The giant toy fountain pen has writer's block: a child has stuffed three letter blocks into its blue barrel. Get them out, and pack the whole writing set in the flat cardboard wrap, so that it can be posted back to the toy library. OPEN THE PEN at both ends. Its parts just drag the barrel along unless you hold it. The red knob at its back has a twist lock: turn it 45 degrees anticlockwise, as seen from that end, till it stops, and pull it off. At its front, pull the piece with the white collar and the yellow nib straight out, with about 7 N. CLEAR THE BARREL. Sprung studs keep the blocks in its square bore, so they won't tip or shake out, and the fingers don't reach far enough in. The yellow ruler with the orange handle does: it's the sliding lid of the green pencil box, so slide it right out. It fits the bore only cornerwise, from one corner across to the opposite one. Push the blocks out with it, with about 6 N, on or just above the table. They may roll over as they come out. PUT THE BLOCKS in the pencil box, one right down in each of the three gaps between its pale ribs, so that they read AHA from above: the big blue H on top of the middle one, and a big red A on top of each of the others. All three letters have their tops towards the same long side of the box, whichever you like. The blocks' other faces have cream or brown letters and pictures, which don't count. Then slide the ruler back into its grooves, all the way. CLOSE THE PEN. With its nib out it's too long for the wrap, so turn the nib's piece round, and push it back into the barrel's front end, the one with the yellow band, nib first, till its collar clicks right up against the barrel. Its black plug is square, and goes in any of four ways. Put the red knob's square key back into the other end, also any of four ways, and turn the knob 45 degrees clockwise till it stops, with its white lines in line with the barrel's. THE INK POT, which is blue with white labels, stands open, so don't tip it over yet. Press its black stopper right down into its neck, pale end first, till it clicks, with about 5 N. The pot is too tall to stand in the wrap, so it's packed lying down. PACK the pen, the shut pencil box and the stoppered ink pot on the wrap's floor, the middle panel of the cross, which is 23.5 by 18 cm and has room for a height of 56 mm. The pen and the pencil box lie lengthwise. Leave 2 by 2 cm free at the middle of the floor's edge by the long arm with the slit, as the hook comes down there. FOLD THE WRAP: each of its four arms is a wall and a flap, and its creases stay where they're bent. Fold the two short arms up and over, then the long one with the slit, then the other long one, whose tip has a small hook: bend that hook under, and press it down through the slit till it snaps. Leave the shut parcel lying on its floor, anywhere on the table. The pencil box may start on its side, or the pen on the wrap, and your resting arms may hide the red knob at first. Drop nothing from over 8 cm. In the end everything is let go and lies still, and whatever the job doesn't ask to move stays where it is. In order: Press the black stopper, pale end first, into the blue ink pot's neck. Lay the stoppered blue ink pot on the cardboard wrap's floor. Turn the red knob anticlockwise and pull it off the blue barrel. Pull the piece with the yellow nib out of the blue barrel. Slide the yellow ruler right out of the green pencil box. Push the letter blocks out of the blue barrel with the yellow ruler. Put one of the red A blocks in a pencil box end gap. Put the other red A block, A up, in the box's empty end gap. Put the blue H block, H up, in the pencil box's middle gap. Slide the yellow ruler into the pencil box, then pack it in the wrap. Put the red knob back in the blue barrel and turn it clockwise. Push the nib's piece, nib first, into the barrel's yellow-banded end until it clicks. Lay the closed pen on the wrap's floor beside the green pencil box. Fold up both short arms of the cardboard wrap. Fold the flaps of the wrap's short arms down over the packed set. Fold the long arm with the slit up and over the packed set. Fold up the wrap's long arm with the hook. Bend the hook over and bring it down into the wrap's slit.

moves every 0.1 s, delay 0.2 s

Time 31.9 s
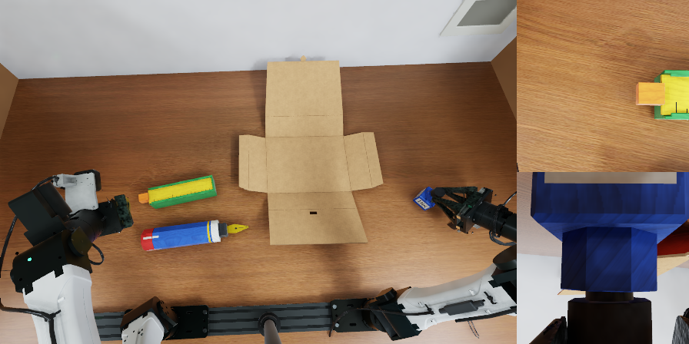C568 R613682306446557562425502434035 L414660293487582555597500523082

R496508499498500503500
R497507499498500503500
R496507499498500503500
R497507499499500503500
R497507499499500503500
R496508499498500503500
R496508499498500503500
R496508498498500503500
R496507498498500503500
R496508498498500503500
R498506501498500503500
R499505503498500504500
R500504503498500504500
R502503505499500503500
R504500506
R503500504499500502492
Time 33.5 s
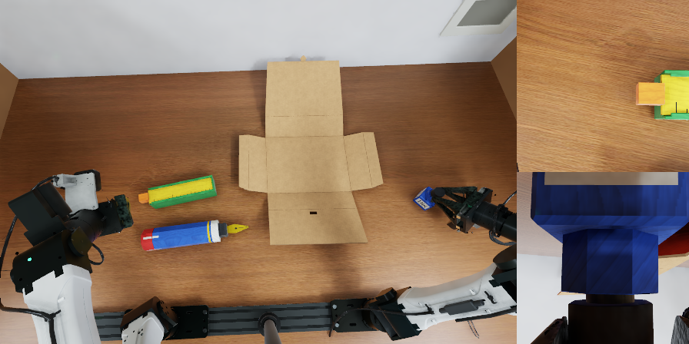C568 R613682306446556562425501434035 L414660293487582555597500523082

R501502502499500502492
R500503501499500502484
R500503501499500502484
R500503501499500502485
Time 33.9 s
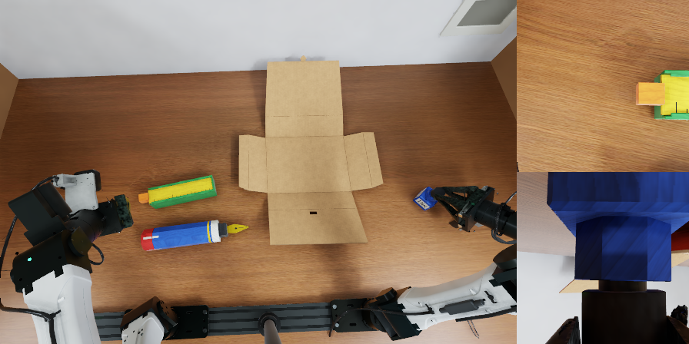C568 R614681307446556562425502434025 L414660293487582555597500523082

R500503501499500502492
R500504501499500502492
R500503501499500502492
R500503502
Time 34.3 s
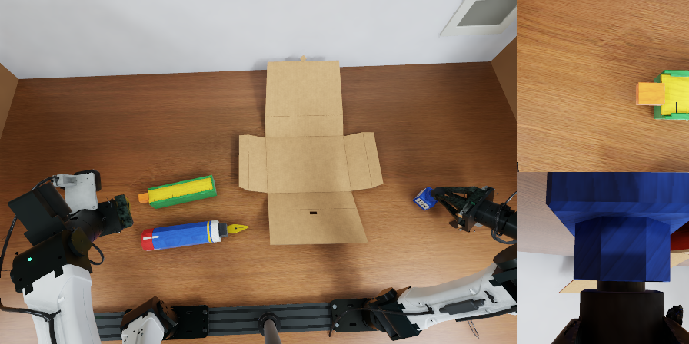C568 R613681306446556562425501434025 L414660293487582555597500523082

R500503501
R500503501
R500503501
R500503501
R500503501
R500503501
R500503501
hold
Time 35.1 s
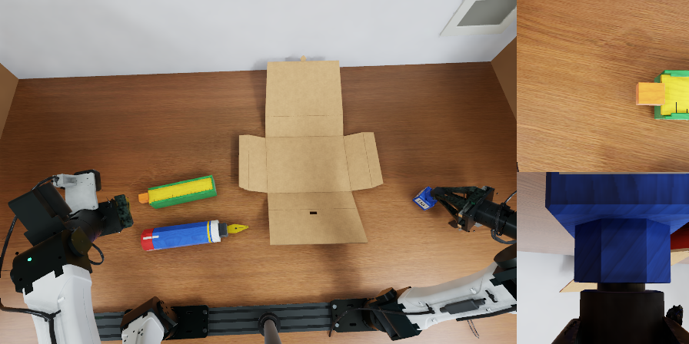C568 R613681307445556562425500434025 L414660293487582555597500523082

hold
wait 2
R501505498498500498490
R501509496497499498490
R500514493495498497490
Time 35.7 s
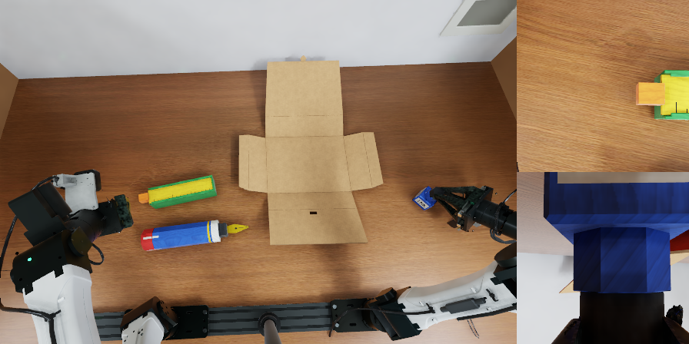C568 R613682307445555562425499434025 L414660293487582555597500523082

R501519490493498496490
R501522488491497495490
R501526487490497495490
R501526487490497495490
R501525487490497495490
R500525487490497495490
R500525487490497495490
R500519490493498497490
R499512493495499498490
R499508495497499499490
R499503497499500500490
R499503497
R499504497
R499504497
R499504497
R499504497
R499504497
R499504497
R499504497
R499504497
R499504497
R499504497
R499504497
R499503497
R499503497
R499503497
R499503497
R499503497
R499503497
R499503497
R499503497
R499503497
R500485500500500500490
R501466502501501500490
R494451506502501500490
R490437513506500498490
R490449516511492491490
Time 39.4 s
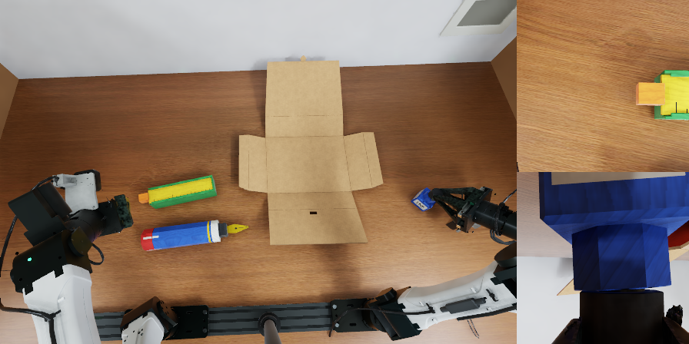C568 R611680305442556559425493434025 L414660293487582555597500523082

R491468514515484486490
R492481511518479482490
R492484509520475479490
R492484510522474478490
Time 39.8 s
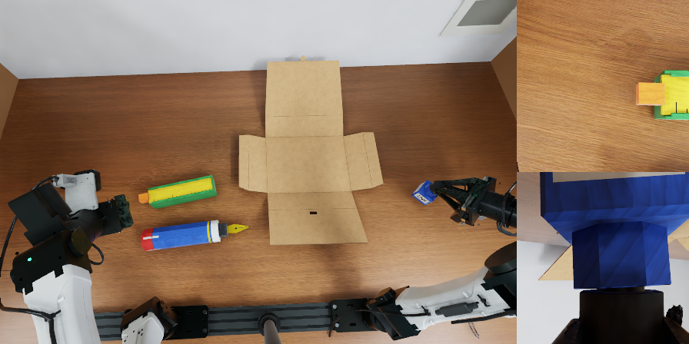C568 R607672308440558556434504425025 L414660293487582555597500523082

R491485511523473478490
R489481510524472477490
R488477510526471476490
R488477511527471477490
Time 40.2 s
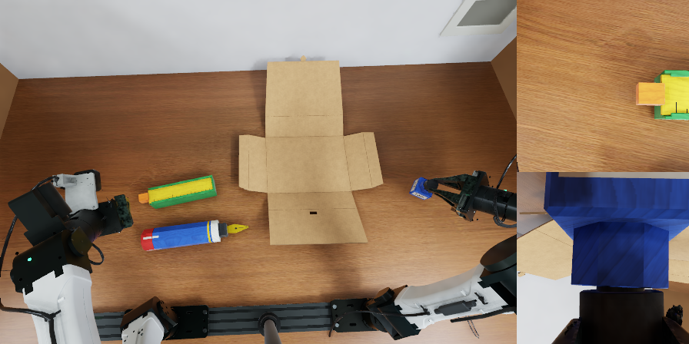C568 R603672309438561548459527413025 L414660293487582555597500523082

R487476511527471478490
R487475511527471478490
R486475511528470479490
R486475512528470480490
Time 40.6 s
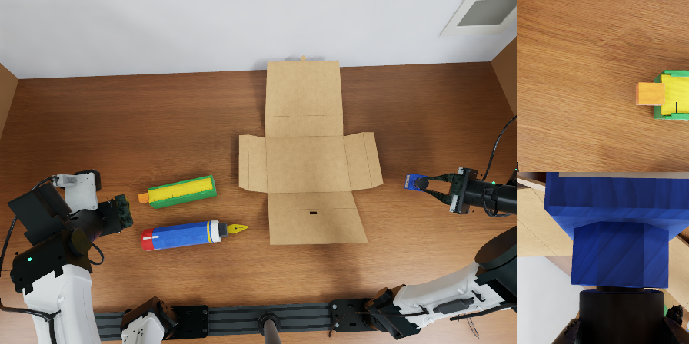C568 R597672310435565541491547412025 L414660293487582555597500523082

R486476512528470480490
R485476512528470481490
R486475511529470482490
R486475512529469483490
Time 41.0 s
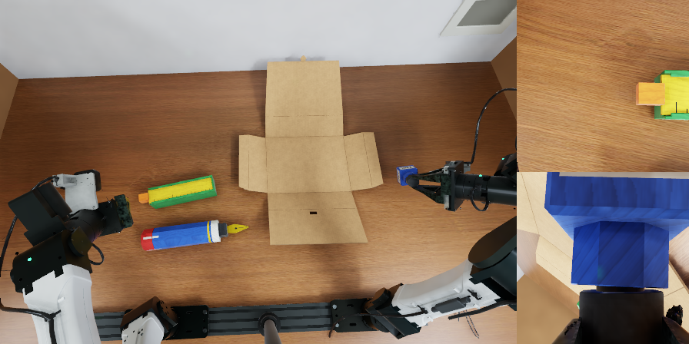C568 R592672311435568533525561424025 L414660293487582555597500523082

R486475512529469484490
R485475512529469484490
R484476512529469485490
R484475512529469486490
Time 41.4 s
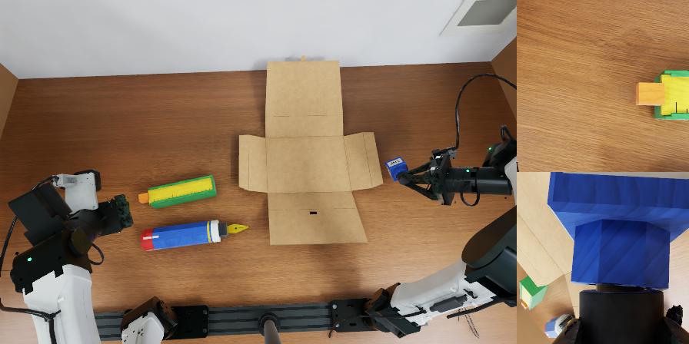C568 R587672312435571526553568449025 L414660293487582555597500523082

R484475512530468487490
R485475512530468488490
R484475512530468488490
R484475512529468489490
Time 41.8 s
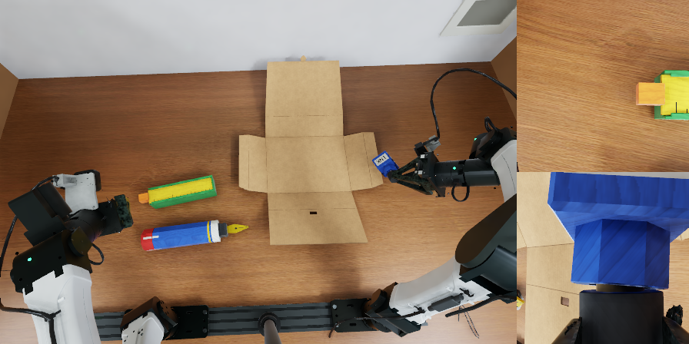C568 R581673313436574520572567482025 L414660293487582555597500523082

R483475512529467490490
R483479512528467491490
R483484512526467493490
R482485512526467494490
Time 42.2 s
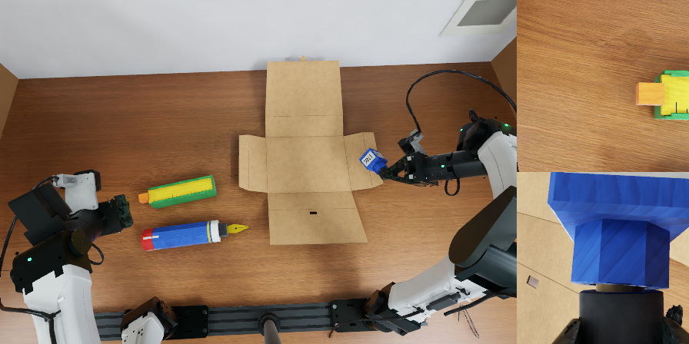C568 R576672315437577514578560520025 L414660293487582555597500523082

R483484512526467495490
R482485511525467495490
R482485511525466496490
R482486511524466497490
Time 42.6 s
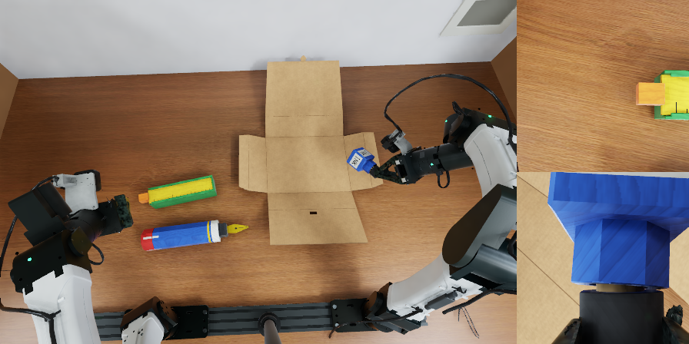C568 R571672316440579508569547555025 L414660293487582555597500523082

R483487511524466497490
R484489510523466498490
R484489509523466498490
R485490509522465499490
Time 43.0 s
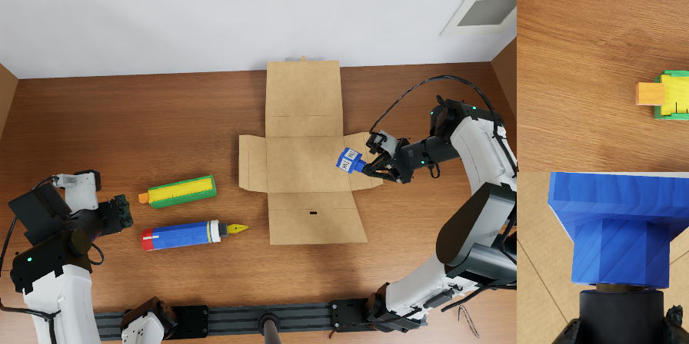C568 R566672317442582503548530582025 L414660293487582555597500523082

R486490509522465499490
R484497507520467500490
R481503504518469501490
R481517504513479503490
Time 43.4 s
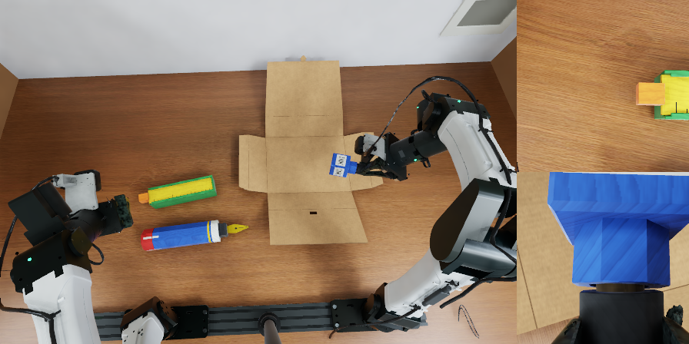C568 R563673318445584498518514597025 L414660293487582555597500523082

R481530502507488505490
R486533497501495506490
R488529495499497506490
R491518497500498505490
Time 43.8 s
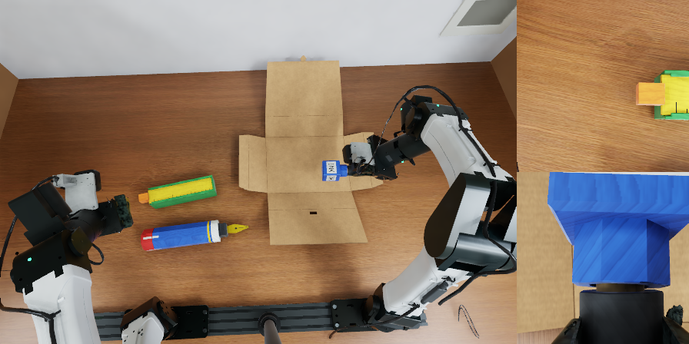C568 R559684320447585497502504600025 L414660293487582555597500523082

R491513498501499505490
R495500501503498503490
R499489504505497502490
R499486505505498502490
